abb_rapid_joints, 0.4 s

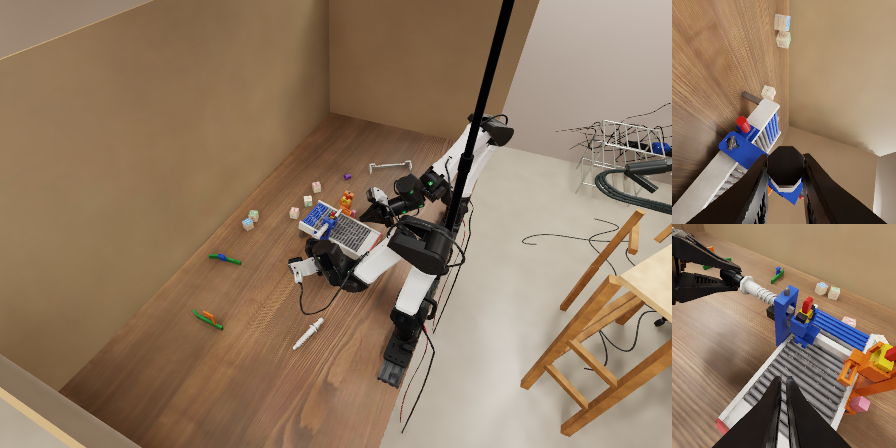R joints 57 69 27 14 26 5, 251 -1 158, 80 42 -44, 52 -84 14, 5. L joints 2 83 21 40 37 -87, 354 159 141, 76 -58 -29, 34 -2 94, 22. Camera -65 832 1046, 31 -62 -72, -90 -44 0
T_ROB_R: MoveAbsJ [56.9,69.5,26.5,13.9,25.9,4.6], vmax, fine, tool0;
T_ROB_R: g_MoveTo 5.2;
T_ROB_L: MoveAbsJ [1.8,82.7,20.9,40.0,37.0,-87.3], vmax, fine, tool0;
T_ROB_L: g_MoveTo 21.8;

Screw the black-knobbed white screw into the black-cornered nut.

T_ROB_R: g_MoveTo 4.6;
T_ROB_L: MoveAbsJ [-1.3,82.2,21.2,40.1,34.4,-88.7], vmax, fine, tool0;
T_ROB_L: g_MoveTo 0.0;
